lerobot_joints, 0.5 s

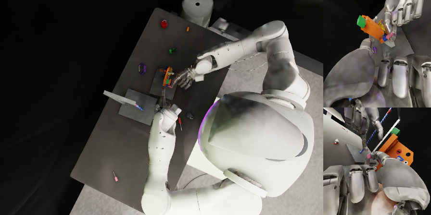R joints 34 -63 24 103 16 -3 -15, 391 -107 117, 31 93 17, 4 -20 98, 11, tips -47 -78 195, -46 -94 195, -29 -70 100, -9 -76 95, 8 -85 85. L joints 83 -38 -13 106 26 -47 -27, 408 -51 146, 15 -94 -32, -5 31 -95, 58, tips -53 63 197, -51 132 197, -23 78 97, -4 79 90, 17 85 83. Camera 347 107 1089, 4 -9 -100, -90 -44 0
{"right_j1.pos": 33.8, "right_j2.pos": -63.1, "right_j3.pos": 23.8, "right_j4.pos": 102.8, "right_j5.pos": 16.4, "right_j6.pos": -2.7, "right_j7.pos": -15.3, "right_grip.pos": 12, "right_thumb_x.pos": -47.4, "right_thumb_y.pos": -77.7, "right_thumb_z.pos": 195.1, "right_index_x.pos": -45.7, "right_index_y.pos": -94.4, "right_index_z.pos": 194.7, "right_middle_x.pos": -29.2, "right_middle_y.pos": -70.3, "right_middle_z.pos": 100.1, "right_ring_x.pos": -9.1, "right_ring_y.pos": -75.6, "right_ring_z.pos": 95.2, "right_little_x.pos": 8.5, "right_little_y.pos": -85.0, "right_little_z.pos": 84.8, "left_j1.pos": 83.2, "left_j2.pos": -38.2, "left_j3.pos": -12.9, "left_j4.pos": 105.9, "left_j5.pos": 25.7, "left_j6.pos": -46.7, "left_j7.pos": -27.1, "left_grip.pos": 59, "left_thumb_x.pos": -53.1, "left_thumb_y.pos": 63.4, "left_thumb_z.pos": 197.4, "left_index_x.pos": -51.1, "left_index_y.pos": 131.9, "left_index_z.pos": 197.3, "left_middle_x.pos": -23.4, "left_middle_y.pos": 77.7, "left_middle_z.pos": 97.2, "left_ring_x.pos": -3.7, "left_ring_y.pos": 78.7, "left_ring_z.pos": 90.5, "left_little_x.pos": 16.5, "left_little_y.pos": 85.3, "left_little_z.pos": 83.2}

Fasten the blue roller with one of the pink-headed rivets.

{"right_j1.pos": 33.5, "right_j2.pos": -63.7, "right_j3.pos": 23.8, "right_j4.pos": 103.4, "right_j5.pos": 16.4, "right_j6.pos": -2.7, "right_j7.pos": -15.0, "right_grip.pos": 0, "right_thumb_x.pos": -47.3, "right_thumb_y.pos": -77.7, "right_thumb_z.pos": 195.1, "right_index_x.pos": -45.6, "right_index_y.pos": -94.3, "right_index_z.pos": 194.7, "right_middle_x.pos": -29.2, "right_middle_y.pos": -70.3, "right_middle_z.pos": 100.1, "right_ring_x.pos": -9.1, "right_ring_y.pos": -75.6, "right_ring_z.pos": 95.2, "right_little_x.pos": 8.4, "right_little_y.pos": -85.1, "right_little_z.pos": 84.8, "left_j1.pos": 83.2, "left_j2.pos": -38.2, "left_j3.pos": -12.9, "left_j4.pos": 105.9, "left_j5.pos": 25.7, "left_j6.pos": -46.7, "left_j7.pos": -27.1, "left_grip.pos": 61, "left_thumb_x.pos": -52.9, "left_thumb_y.pos": 64.0, "left_thumb_z.pos": 197.3, "left_index_x.pos": -51.0, "left_index_y.pos": 131.8, "left_index_z.pos": 197.3, "left_middle_x.pos": -23.5, "left_middle_y.pos": 77.7, "left_middle_z.pos": 97.1, "left_ring_x.pos": -3.7, "left_ring_y.pos": 78.7, "left_ring_z.pos": 90.5, "left_little_x.pos": 16.5, "left_little_y.pos": 85.3, "left_little_z.pos": 83.2}
